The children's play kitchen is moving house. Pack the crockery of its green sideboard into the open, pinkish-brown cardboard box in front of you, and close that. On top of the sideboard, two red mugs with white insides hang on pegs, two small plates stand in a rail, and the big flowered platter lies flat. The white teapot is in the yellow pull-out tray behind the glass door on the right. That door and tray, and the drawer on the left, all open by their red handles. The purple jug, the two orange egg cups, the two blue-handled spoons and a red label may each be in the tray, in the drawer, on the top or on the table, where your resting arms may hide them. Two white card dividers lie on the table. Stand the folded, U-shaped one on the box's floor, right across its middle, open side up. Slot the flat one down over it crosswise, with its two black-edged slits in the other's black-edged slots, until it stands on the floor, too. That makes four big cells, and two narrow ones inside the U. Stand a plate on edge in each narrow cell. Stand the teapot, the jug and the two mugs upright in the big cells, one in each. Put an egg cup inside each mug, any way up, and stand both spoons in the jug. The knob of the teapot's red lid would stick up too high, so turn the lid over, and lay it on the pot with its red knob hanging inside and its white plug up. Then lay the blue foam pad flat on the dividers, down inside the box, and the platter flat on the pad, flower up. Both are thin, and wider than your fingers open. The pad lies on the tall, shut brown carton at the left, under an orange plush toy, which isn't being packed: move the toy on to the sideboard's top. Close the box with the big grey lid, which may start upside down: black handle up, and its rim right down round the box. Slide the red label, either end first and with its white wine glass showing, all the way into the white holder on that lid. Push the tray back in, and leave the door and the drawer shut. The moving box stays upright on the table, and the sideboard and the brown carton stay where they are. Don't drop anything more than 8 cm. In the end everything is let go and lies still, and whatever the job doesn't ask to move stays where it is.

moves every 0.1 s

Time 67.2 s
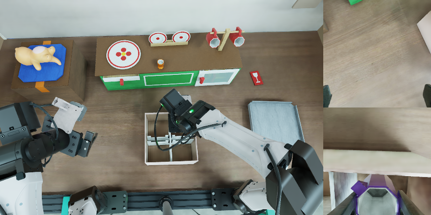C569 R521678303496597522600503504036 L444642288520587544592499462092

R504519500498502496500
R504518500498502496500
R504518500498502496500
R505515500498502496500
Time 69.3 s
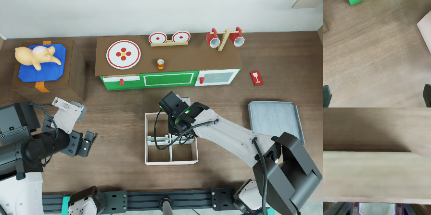C569 R522683303500598520600499502043 L444642288520587544592499462092

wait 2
R498488501503500503500
R498478501506500506500
R498465502506500506500
R499456501505500505500
R498453501503500503500
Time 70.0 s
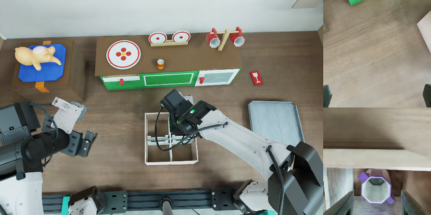C569 R522675302499597522600501502043 L444642288520587544592499462092

R495451504504500504500
R498451509510500504500
R501451512516500504500
R514452522521500502500
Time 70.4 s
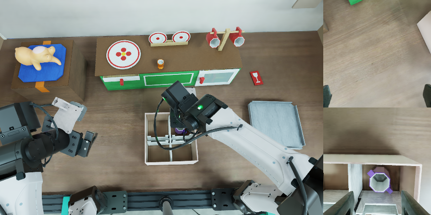C569 R522662305496595530600504502043 L444642288520587544592499462092

R524452531525500500500
R528458536524499499506
R533465535521500497506
R533474531517499496500
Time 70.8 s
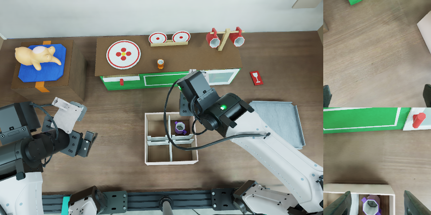C569 R529648317493585552600507501048 L444642288520587544592499462092

R524485518511498495500
R524488517509497495500
R525487521510497496500
R529483527512498497500
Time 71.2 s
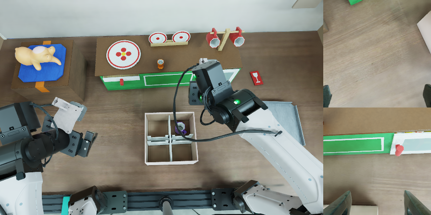C569 R536643326495578562600505501048 L444642288520587544592499462092

R528484526513497497500
R526486526513496497500
R525488526512496497500
R517493514507496497500
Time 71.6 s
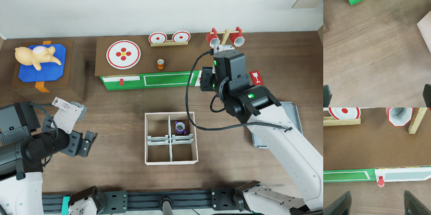C569 R545637337497567574600503501048 L444642288520587544592499462092

R515496515507496497505
R516496522510496498505
R519497527512497498500
R513507516505496497500
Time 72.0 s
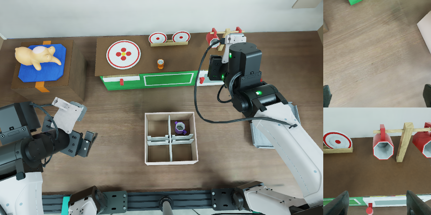C569 R551631346497555584600503501053 L444642288520587544592499462092

R507515514505496496500
R505514516508496497500
R506515516508497497500
R506517511504498497500
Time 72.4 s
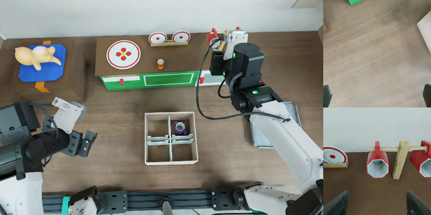C569 R553631353497544590600501503053 L444642288520587544592499462092

R503518508500498498500
R502516507499498498500
R502515506498498499500
R502513506
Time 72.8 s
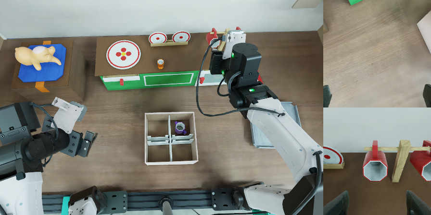C569 R553635355497544590600500503053 L444642288520587544592499462092

R501510507
R500507508
R500504508
R500499506
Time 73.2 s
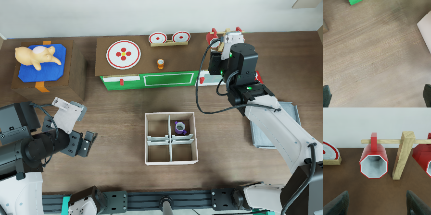C569 R554639357497546589600500504053 L444642288520587544592499462092

R500495505
R500493504503498500500
R500493504503498500500
R500495503
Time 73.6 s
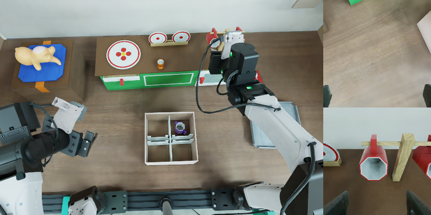C569 R554638357496545589600500504053 L444642288520587544592499462092

R500496503
R500497502
R500498502
R500498501
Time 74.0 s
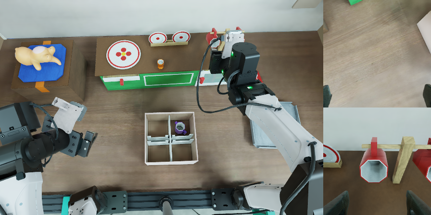C569 R554637358495544590600500505053 L444642288520587544592499462092

hold
hold
hold
R498503511
R496507520
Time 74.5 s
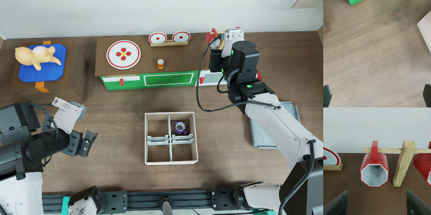C569 R553637360495543590600500506053 L444642288520587544592499462092

R495510523500500501500
R497510515
R498507512
R499504512
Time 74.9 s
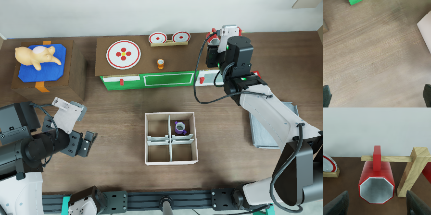C569 R552640366495544590600500506053 L444642288520587544592499462092

R499504512
R499506509
R499506508
R499505507
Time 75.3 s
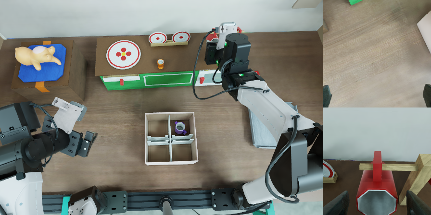C569 R552641370495543590600500506053 L444642288520587544592499462092

R499505507
R500504507
R500503505
R500502502
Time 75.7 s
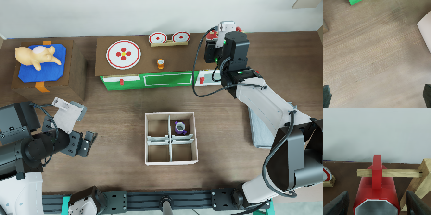C569 R552642372495543590600500506053 L444642288520587544592499462092

R500502500
hold
R500502500501500500495
R500502500500500500495
R500504499499500500490
